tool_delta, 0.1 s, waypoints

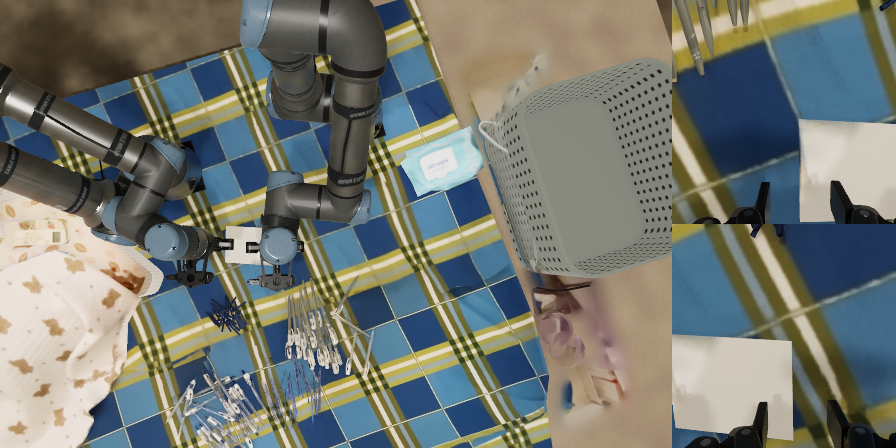R -298 1440 26, 15 99 0, -99 15 2, 46. L -155 1441 18, -14 99 0, -99 -14 -1, 46. Camera 1493, 0 100 5, 100 0 0

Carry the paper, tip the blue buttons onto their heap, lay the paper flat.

R500509434501500500531 L501491434500500500532
